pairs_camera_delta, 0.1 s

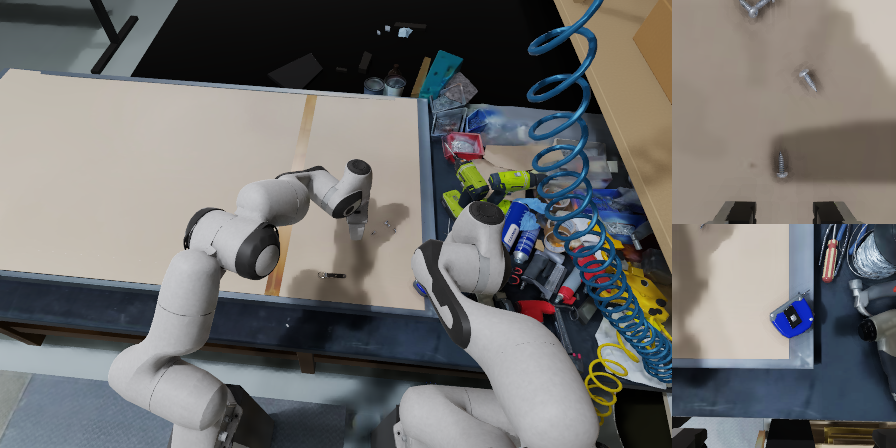R 285 133 985, -4 55 83, 100 9 -2, 78. L 59 -7 1324, -2 55 83, 5 83 -55, 28. Camera 1154, 2 -55 -83

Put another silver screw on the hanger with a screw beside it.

L: position x=+7 y=+10 z=+19 rotation rx=+0.3 ry=-1.5 rz=-2.6 grip=+1
